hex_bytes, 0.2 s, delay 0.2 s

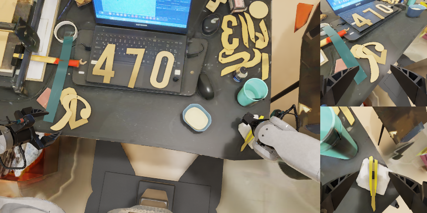R 345 944 139, 21 94 27, 79 0 -61, 82. L -376 931 156, 50 77 40, 62 0 -78, 90. Camera 998, 0 97 23, 100 0 0

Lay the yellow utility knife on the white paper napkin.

83A7FE769800800800008800800800800800800000
